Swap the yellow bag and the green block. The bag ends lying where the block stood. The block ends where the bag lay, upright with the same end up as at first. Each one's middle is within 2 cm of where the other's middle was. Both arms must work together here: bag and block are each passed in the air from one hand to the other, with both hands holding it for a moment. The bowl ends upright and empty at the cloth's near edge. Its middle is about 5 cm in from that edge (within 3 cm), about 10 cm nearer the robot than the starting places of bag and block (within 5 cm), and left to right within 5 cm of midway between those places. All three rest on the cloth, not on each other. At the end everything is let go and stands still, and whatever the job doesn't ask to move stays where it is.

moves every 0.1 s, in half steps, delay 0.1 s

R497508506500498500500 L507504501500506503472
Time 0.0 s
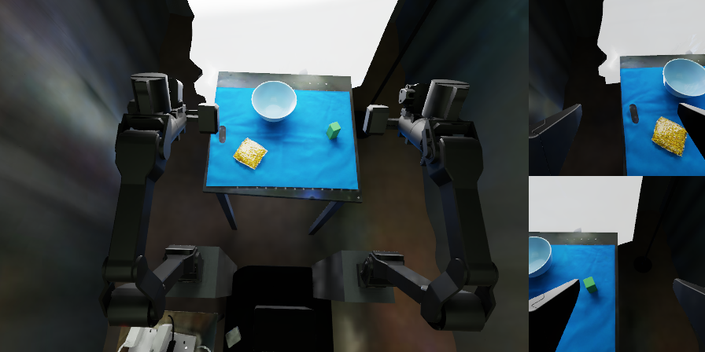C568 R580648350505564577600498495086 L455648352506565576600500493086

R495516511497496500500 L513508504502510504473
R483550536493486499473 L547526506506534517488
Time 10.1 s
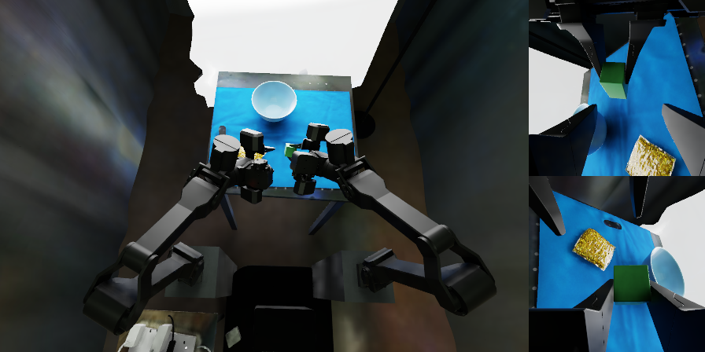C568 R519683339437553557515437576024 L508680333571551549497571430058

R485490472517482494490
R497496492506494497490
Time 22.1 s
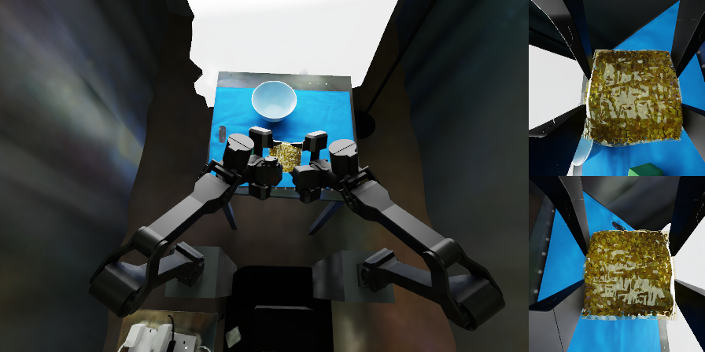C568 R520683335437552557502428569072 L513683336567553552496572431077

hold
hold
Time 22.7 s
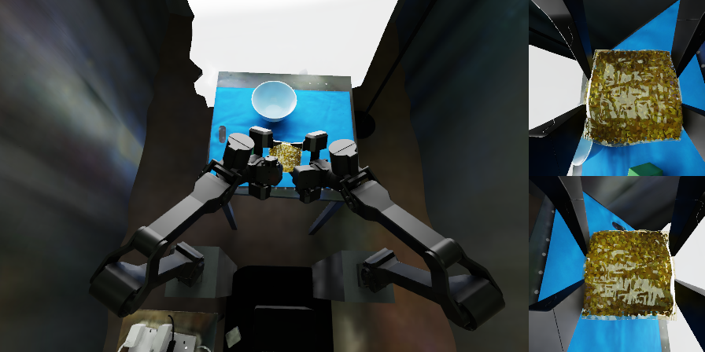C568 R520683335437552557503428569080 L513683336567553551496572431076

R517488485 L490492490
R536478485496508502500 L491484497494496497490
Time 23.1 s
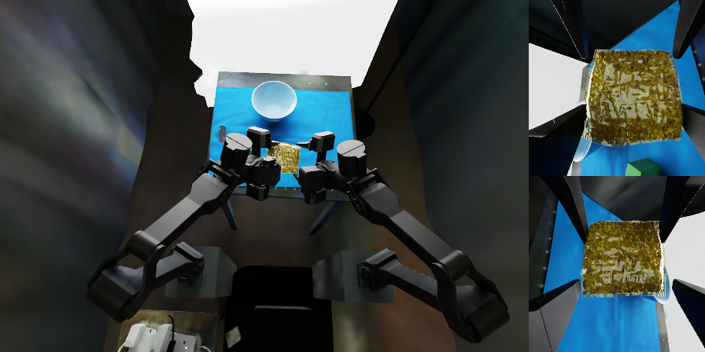C568 R525680333438553559506429570085 L511682336567554551497570429076

R600476531472560521500 L557490565464474485490
R620470539470578529500 L583504584454464481490
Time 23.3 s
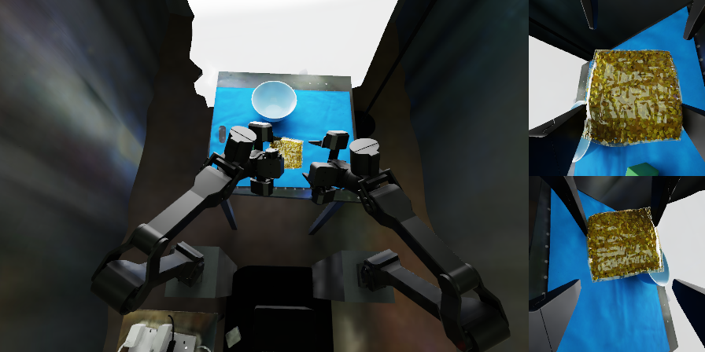C568 R536677336448555565527439574085 L517680342564557551508561421076

R631472533467584535500 L594518590451460481490
R636472519470588538500 L604538588451458481490
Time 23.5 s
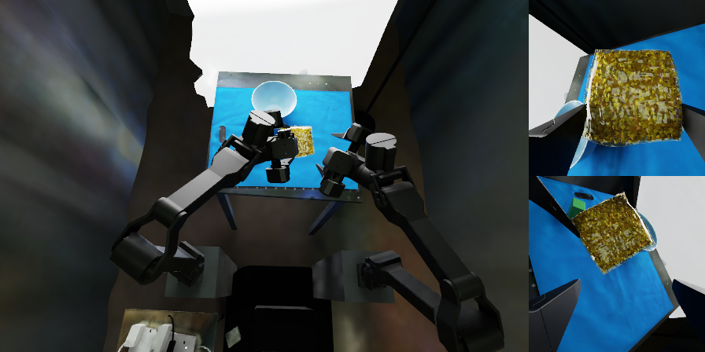C568 R546674338458557571547447570085 L524681349562561549519550415076

R639470508474590539500 L604552585454456481490
R636470491478592540500 L607572574456456483490
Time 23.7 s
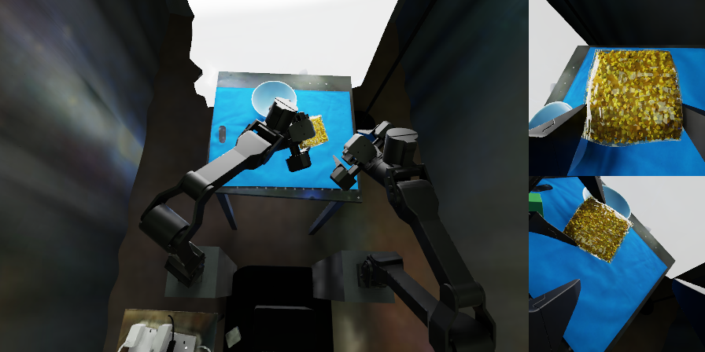C568 R563671340477561576579466551085 L536688359557567548538530413076

R635470480483592541500 L606586565456454483490
R624472466488586538500 L590590550464458485490
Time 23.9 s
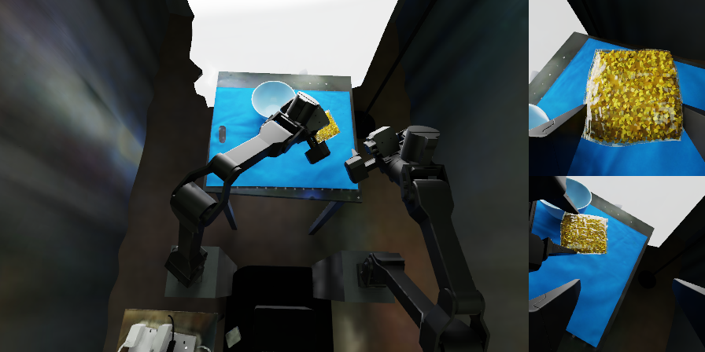C568 R576668339494564577595480523085 L547697366553571546553515417076

R612474458492582537500 L577588535470464488490
R577482465496560527500 L546574521483478495490
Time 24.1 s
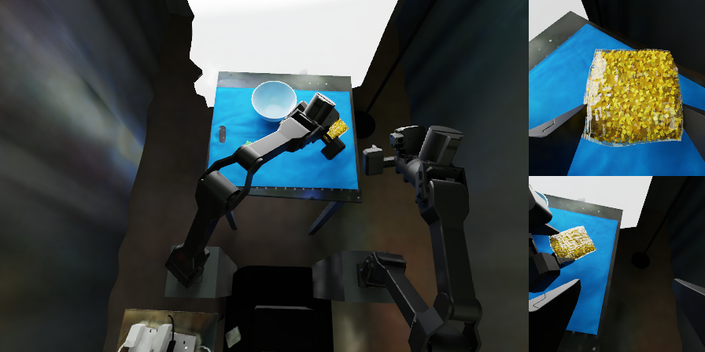C568 R588665335507566575600493496085 L555706369550574546564504424076

R549490475498538517500 L526558511493488496490
R520496488499516504500 L507544504
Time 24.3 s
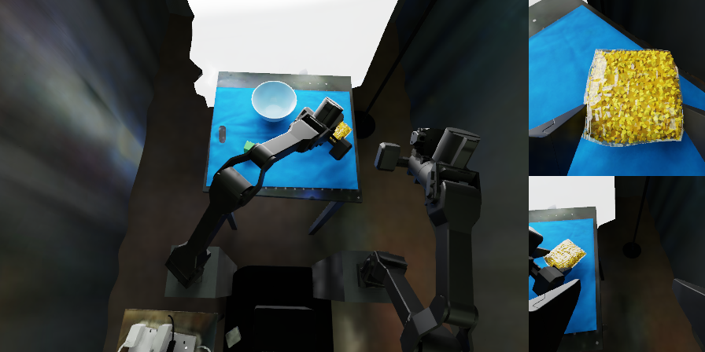C568 R592664332514567573598499483085 L557712370548575545568501426076

R506498494 L501536501
L500524500
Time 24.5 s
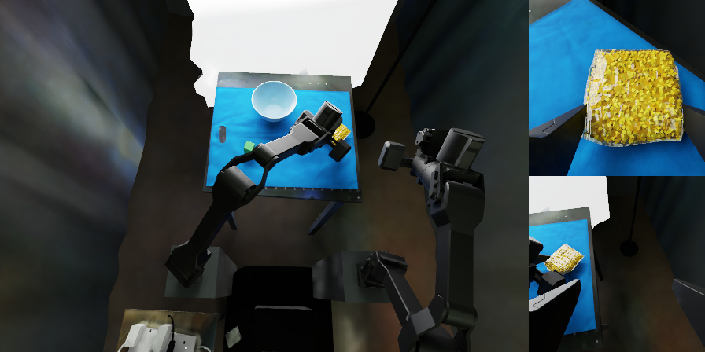C568 R593663331515567572598500479085 L557717371548575546569500427076

L499512501
hold
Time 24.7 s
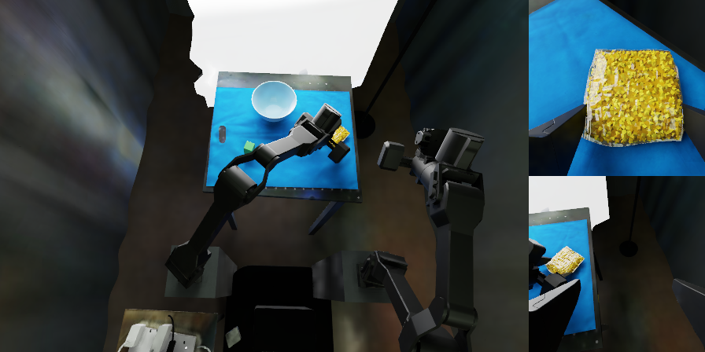C568 R594663331516567572598500479085 L558718371548575546569500427076

hold
hold
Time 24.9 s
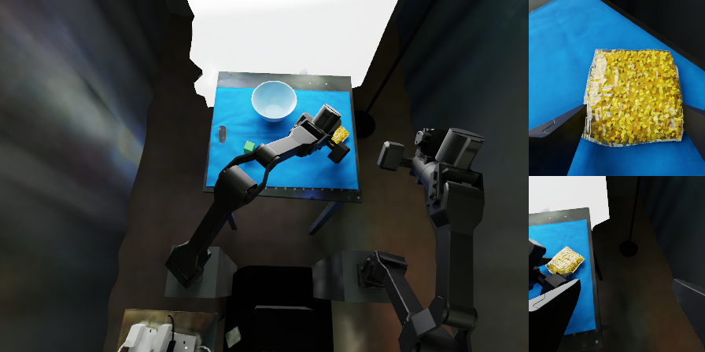C568 R594663331516567572598500479085 L558718371548575546569500427076

hold
L500500500500500500514
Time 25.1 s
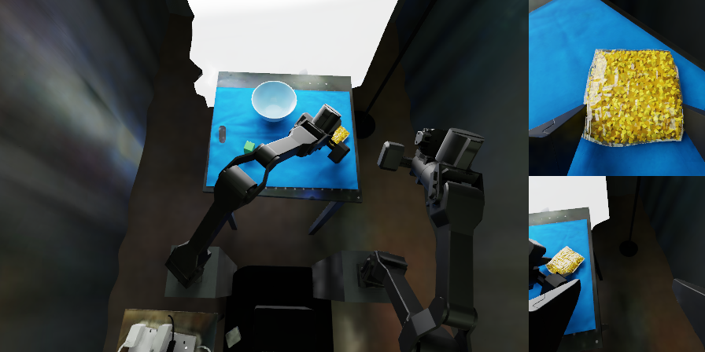C568 R594663331516567572598500479085 L558718371548575546569500427076

L500498500500500500510
L497494497500500500510
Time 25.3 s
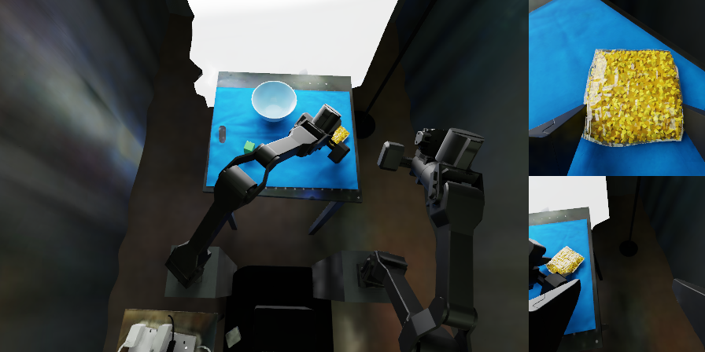C568 R594663331516567572598500479085 L558718371548575546569500427084

L496492496
L484472485
